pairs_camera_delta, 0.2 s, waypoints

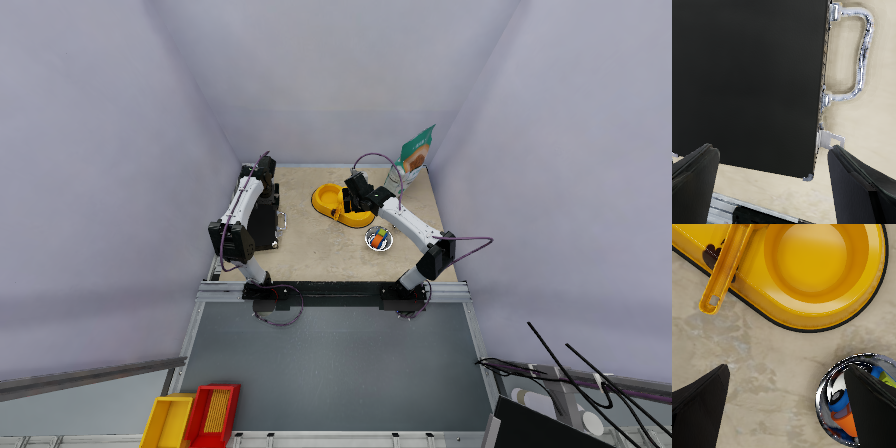R 90 -77 891, -10 -19 98, 99 -14 7, 74. L -318 -81 924, -29 19 94, 96 1 29, 67. Camera 959, 0 -48 -88

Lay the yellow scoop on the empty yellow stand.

R: position x=+0 y=-5 z=-5 rotation rx=+0.7 ry=-0.6 rz=+0.4 | L: position x=+0 y=+0 z=+0 rotation rx=+0.0 ry=-0.1 rz=+0.0 grip=-1
